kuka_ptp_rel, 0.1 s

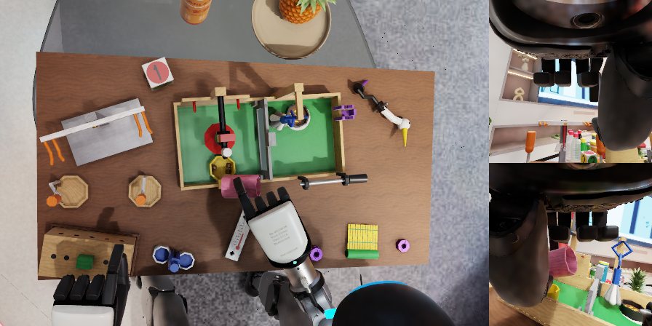R joints -49 -43 86 -14 -76 68 -23, 231 54 252, 68 31 -66, -56 -35 -75, 40, tips -30 -69 206, -29 -125 216, -11 -72 124, 12 -75 124, 33 -86 130. L joints 12 20 22 10 71 -37 80, 141 257 346, 83 -25 -49, 51 1 86, 30, tips 3 80 199, 4 127 207, 10 76 122, 32 81 120, 54 87 122. Camera 314 189 1016, -4 -18 -98, 3 -98 18

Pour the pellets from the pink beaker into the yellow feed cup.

R: PTP_REL {A1 1.71, A2 -2.91, A3 -0.16, A4 -1.49, A5 -0.41, A6 0.77, A7 -2.51}
R: GRIP(0.0)
